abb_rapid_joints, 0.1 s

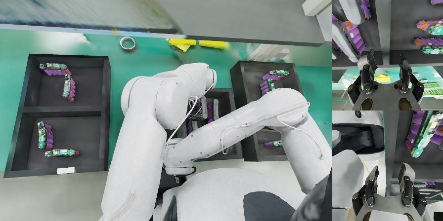R joints 4 -98 -28 -103 -1 24 65, 173 81 137, 0 0 -100, 100 0 0, 58. L joints -18 -103 54 -62 96 -35 35, 435 -11 138, 0 0 -100, 0 100 0, 64. Camera 159 204 927, 28 -16 -95, -5 -99 15
T_ROB_R: MoveAbsJ [3.9,-98.4,-28.0,-103.1,-0.6,24.1,64.9], vmax, fine, tool0;
T_ROB_R: g_MoveTo 57.6;
T_ROB_L: MoveAbsJ [-18.0,-103.0,53.9,-61.7,95.6,-35.5,34.5], vmax, fine, tool0;
T_ROB_L: g_MoveTo 63.7;

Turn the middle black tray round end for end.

T_ROB_R: MoveAbsJ [3.6,-98.5,-28.2,-102.8,-0.7,24.3,64.7], vmax, fine, tool0;
T_ROB_R: g_MoveTo 56.9;
T_ROB_L: MoveAbsJ [-17.6,-103.1,53.8,-61.1,95.9,-35.5,34.5], vmax, fine, tool0;
T_ROB_L: g_MoveTo 64.1;
